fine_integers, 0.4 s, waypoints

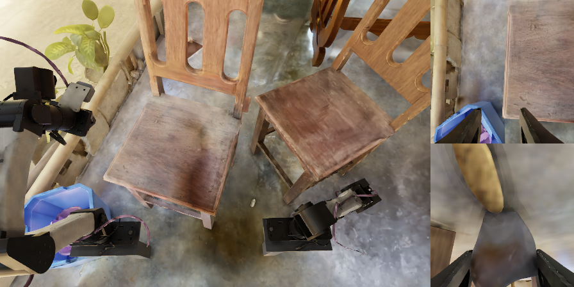R 138 -459 52, 19 49 -85, -92 39 1, 49. L 267 311 780, 53 -5 -85, -30 -95 -12, 30. Camera -134 -44 1367, 47 -1 -88, -2 -100 0
13819,-45938,5199,-14651,22107,4325,4901,26669,31069,78007,-29409,5012,-8567,3041

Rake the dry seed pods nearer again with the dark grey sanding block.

13794,-46641,5284,-15393,21962,4507,664,26675,31060,77995,-29420,5015,-8564,2994
